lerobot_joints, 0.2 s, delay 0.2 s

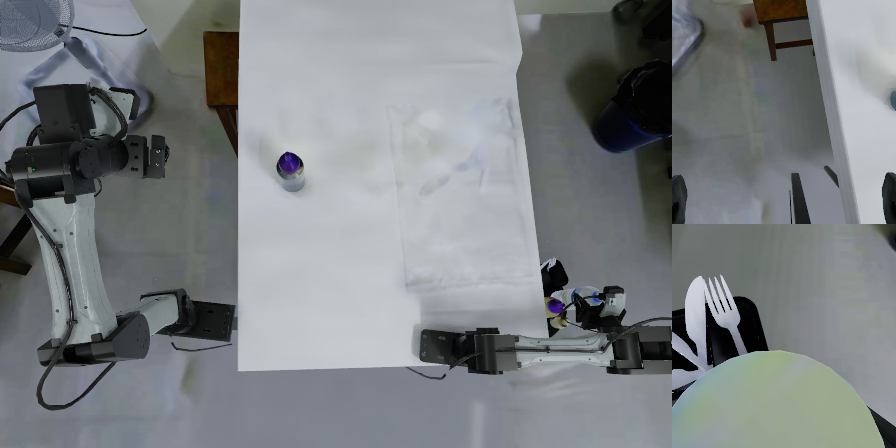R joints -83 182 121 -35 -50 -97, 184 -725 -245, 76 16 -63, 20 -98 -1, 62. L joints 13 76 98 -84 6 12, 271 357 318, 47 0 -88, 0 -100 0, 98. Camera 2 0 1081, 23 0 -97, 11 -99 2
{"right_j1.pos": -82.9, "right_j2.pos": 182.2, "right_j3.pos": 120.7, "right_j4.pos": -34.7, "right_j5.pos": -50.4, "right_j6.pos": -96.9, "right_grip.pos": 63, "left_j1.pos": 13.1, "left_j2.pos": 76.4, "left_j3.pos": 98.0, "left_j4.pos": -84.2, "left_j5.pos": 5.9, "left_j6.pos": 12.0, "left_grip.pos": 100}

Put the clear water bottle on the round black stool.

{"right_j1.pos": -82.9, "right_j2.pos": 185.2, "right_j3.pos": 123.2, "right_j4.pos": -33.8, "right_j5.pos": -50.1, "right_j6.pos": -96.9, "right_grip.pos": 22, "left_j1.pos": 13.1, "left_j2.pos": 76.4, "left_j3.pos": 98.0, "left_j4.pos": -84.2, "left_j5.pos": 5.9, "left_j6.pos": 12.0, "left_grip.pos": 100}
